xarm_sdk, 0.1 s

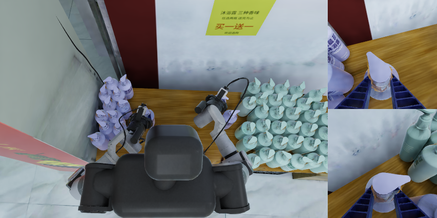R 490 -337 182, 64 -45 -62, -57 -82 0, 34. L 399 92 185, 74 -27 -61, -34 -94 0, 33. Camera -40 3 1474, 34 -1 -94, -1 -100 0
right.set_servo_cartesian([490.1, -337.1, 181.8, 179.6, -52.0, -34.8])
right.set_gripper_position(280)
left.set_servo_cartesian([399.4, 92.3, 184.6, 179.8, -52.2, -19.5])
left.set_gripper_position(274)

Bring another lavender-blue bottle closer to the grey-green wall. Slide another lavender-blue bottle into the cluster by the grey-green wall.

right.set_servo_cartesian([491.9, -336.9, 184.1, 180.4, -52.6, -35.3])
right.set_gripper_position(0)
left.set_servo_cartesian([399.7, 92.5, 184.5, 179.8, -52.1, -19.4])
left.set_gripper_position(0)
